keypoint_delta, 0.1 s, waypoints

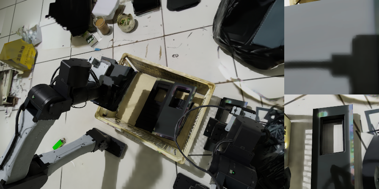R 121 617 26, 19 88 44, 92 0 -40, 97. L -273 513 177, 23 89 40, 88 -2 -47, 80. Camera 756, -28 93 25, 96 29 0

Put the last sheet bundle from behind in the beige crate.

R499500501499501502506499496 L519508494459499529530495486
